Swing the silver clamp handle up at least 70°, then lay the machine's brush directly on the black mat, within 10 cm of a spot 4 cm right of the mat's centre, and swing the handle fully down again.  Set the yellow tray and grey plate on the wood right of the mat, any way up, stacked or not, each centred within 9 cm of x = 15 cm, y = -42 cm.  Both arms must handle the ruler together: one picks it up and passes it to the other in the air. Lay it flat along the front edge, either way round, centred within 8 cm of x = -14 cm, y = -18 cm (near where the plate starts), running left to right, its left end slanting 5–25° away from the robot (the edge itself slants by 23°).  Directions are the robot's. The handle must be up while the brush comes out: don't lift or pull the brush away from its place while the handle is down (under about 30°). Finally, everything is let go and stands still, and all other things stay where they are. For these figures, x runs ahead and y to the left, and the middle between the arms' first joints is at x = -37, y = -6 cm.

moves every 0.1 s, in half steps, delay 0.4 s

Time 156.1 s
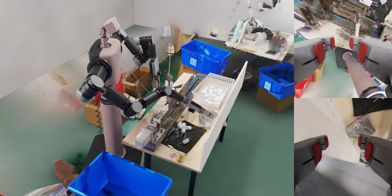C535 R607786618572564527449523583106e482728557 L521785693513598484476488404050e498732744

L500500500500500500505
hold
L500500500500500500506
hold
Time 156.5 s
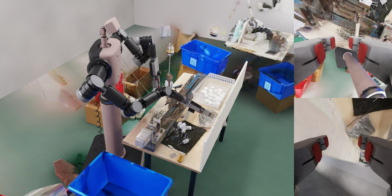C535 R607786618572564527449523583106e482728557 L521785693513598484476488404055e498732744

hold
hold
R499500502498498499500e500500500
R497504505496494498500e499500502 L500500500500500500507
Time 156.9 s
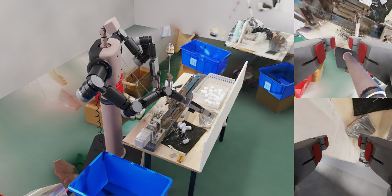C535 R607786618572564527449523583106e482728557 L521785693513598484476488404055e498732744

R496510512492490498500e500504504 L500502500
R494512520488486496500e500504509
R490516527487482495500e498508508
R488520532485478494500e497510510
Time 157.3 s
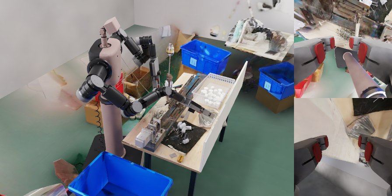C535 R607786619572564527447525581106e482728557 L521785693513598484476488404050e498732744

R488524536483474493500e498512512
R485526542480472491500e497512514
R483528545479470489500e496514516 L500500500500500500505
R482528547477466488500e494514515
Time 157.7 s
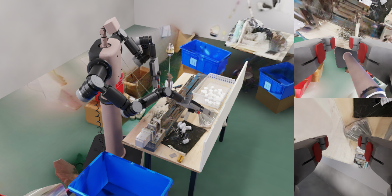C535 R605789623571564530438535570106e482729559 L521785693513598484476488404056e498732744

R479530548477466488500e495514518
R477528551478466486500e495514518
R475530552476464485500e492516519
R474530554476464485500e494514520 L500500500500500500506
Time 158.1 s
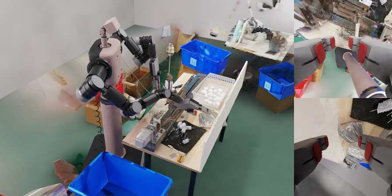C535 R602795632568564535428550547106e481732562 L521785693513598484476488404055e498732744

R474526554477464483500e494514520
R476526550478464482500e492514519 L500500500500500500505
R474526550478464482500e492514519
R472524549480466483500e492512519
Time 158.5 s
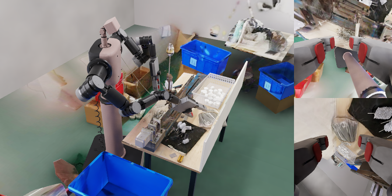C535 R597801643565564542425564517106e480735566 L521785693513598484476488404049e498732744

R475520548482470483500e493512517
R475518543483472482500e492512516
R477516540484472483500e493512514 L500500500500500500505
R479516536485474485500e495508513
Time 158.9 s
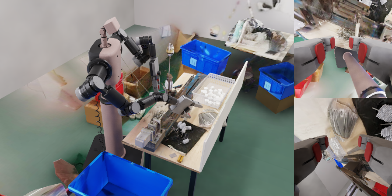C535 R591806654561562548435575486106e478738569 L521785693513598484476488404055e498732744

R480512533489480487500e495506513
R483508527490482488500e494508508
R487508520492486489500e496506507
R492504516495490493500e497504505 L500500500500500500505
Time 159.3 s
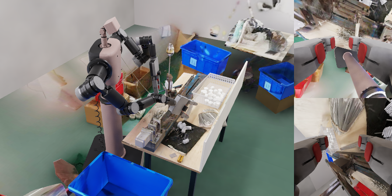C535 R587810662559561553450579464106e477740573 L521785693513598484476488404053e498732744

R494504508496494495500e498502504
R498502504e499500502
hold
hold
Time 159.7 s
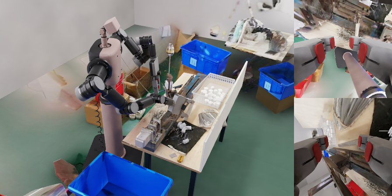C535 R584811667558560556461580454106e476741574 L521785693513598484476488404051e498732744

L500500500500500500507
hold
hold
hold
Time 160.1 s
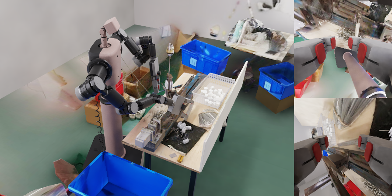C535 R584812667558560556461580454106e476741575 L521785693513598484476488404056e498732744

hold
L500500500500500500505
hold
L500500500500500500505
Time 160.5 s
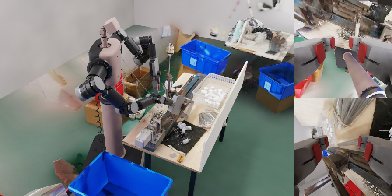C535 R584812668558560556461580454106e476741575 L521785693513598484476488404052e498732744

hold
hold
hold
hold
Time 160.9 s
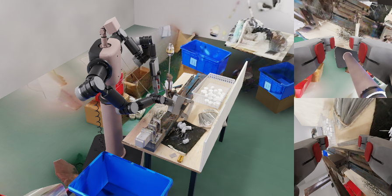C535 R584812668558560556461580454106e476741575 L521785693513598484476488404051e498732744

L500500500500500500507
hold
hold
hold
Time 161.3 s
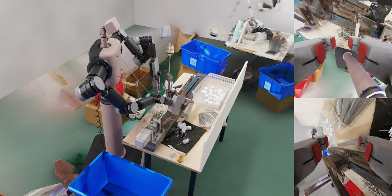C535 R584812668558560556461580454106e476741575 L521785693513598484476488404055e498732744

hold
L500500500500500500505
hold
L500500500500500500506
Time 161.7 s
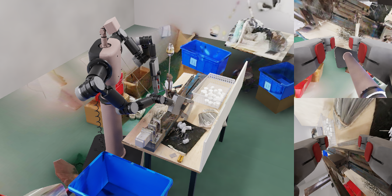C535 R584812668558560556461580454106e476741575 L521785693513598484476488404052e498732744

hold
hold
hold
hold
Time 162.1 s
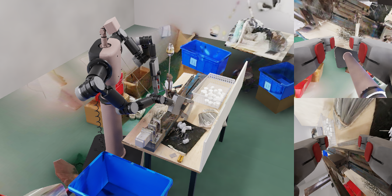C535 R584812668558560556461580454106e476741575 L521785693513598484476488404051e498732744

L502500501500500500506
L500500500
hold
hold
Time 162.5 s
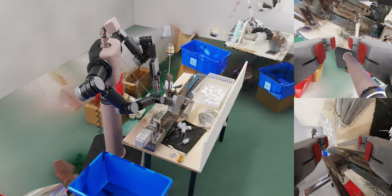C535 R584812668558560556461580454106e476741575 L521785693513598484476488404056e498732744

hold
L500500500500498500505
L500498500
L500500500500500500505
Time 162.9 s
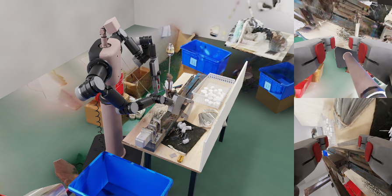C535 R584812668558560556461580454106e476741575 L521785693513598484475488404052e498732744

hold
hold
hold
hold
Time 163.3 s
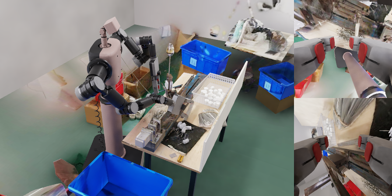C535 R584812668558560556461580454106e476741575 L521785693513598484475488404051e498732743

L500500500500500500507
hold
hold
hold
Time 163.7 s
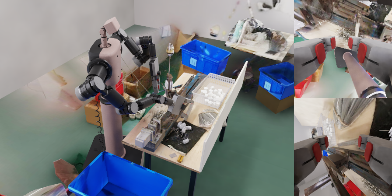C535 R584812668558560556461580454106e476741575 L521785693513598484475488404056e498732743

hold
L500500500500500500505
hold
L500500500500500500506
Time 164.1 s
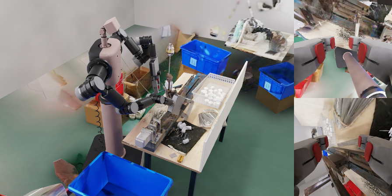C535 R584812668558560556461580454106e476741575 L521785693513598484475488404052e498732743

hold
hold
hold
R502510505
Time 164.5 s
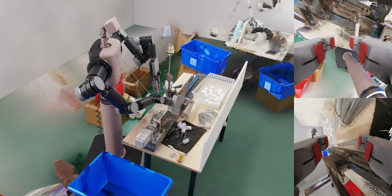C535 R584812668558560556461580454106e476741575 L521785693513598484475488404051e498732743

R503520511 L500500500500500500506
R501520512
R501520512 L500500500500500500505
R502522513e491496543
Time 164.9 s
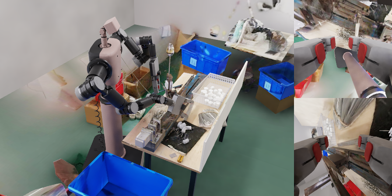C535 R584813668558560556461580454106e476741576 L521785693513598484475488404056e498732743

R503520511499502502500e491496543
R498518512
R500522504
R500518500 L502500501500500500506
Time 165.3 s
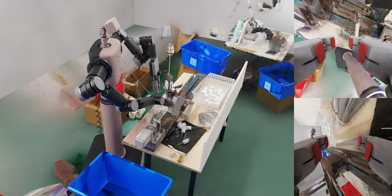C535 R585817670558560555462580453106e476740581 L521785693513598484475488404054e498732743

R498510499
R497510496
R497510494
R497510494
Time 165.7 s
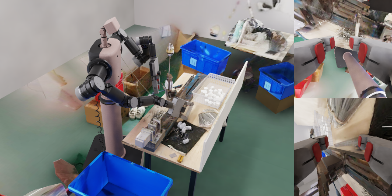C535 R584821671558561555460579454106e475738586 L521785693513598484475488404050e498732743

R497512494 L500500500500500500506
R497512494
R492508498500498500500
R489506503
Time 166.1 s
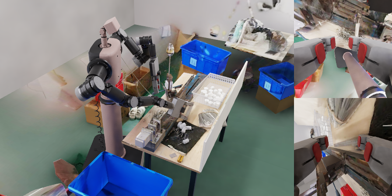C535 R584822671558560556461580455104e475738587 L521785693513598484476488404055e498732743

R489504503500496500500
R491504504
R492502502
R492502502500498500500 L500500500500500500506
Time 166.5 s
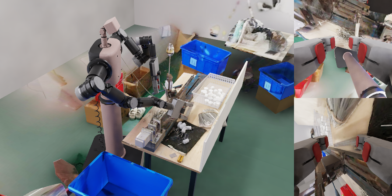C535 R583823671558559556462580454101e474740586 L521785693513598484476488404053e498732743

R492504502500496500500
R495504502
R495502502
R495502502
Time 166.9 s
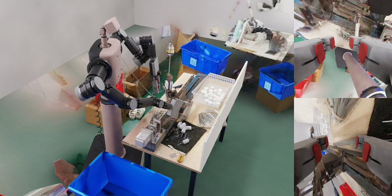C535 R582823672557559558463581454101e474741584 L521785693513598484476488404050e498732743

R496504500499498502500 L500500500500500500507
R496504500
R497500501e493506505
R495502502e491508504
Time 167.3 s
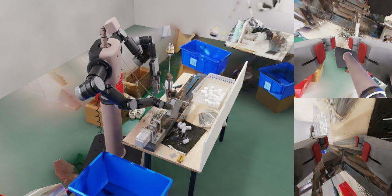C535 R580823673556559558464581453101e474741584 L521785693513598484476488404055e498732743

R494502503502498501500
R495504502 L500500500500500500505
R496504498
R496502500 L500500500500500500505
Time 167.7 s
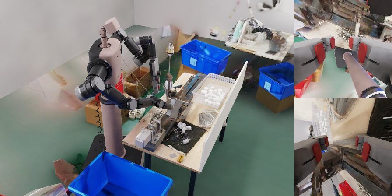C535 R580823673555560558464580453101e474741584 L521785693513598484476488404052e498732743

R495502502498498499500
R495504502
R496504500
hold
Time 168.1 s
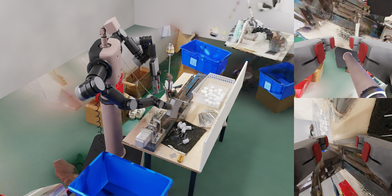C535 R579823674554559559465580452101e474742583 L521785693513598484476488404052e498732743

L500500500500500500506
hold
hold
hold
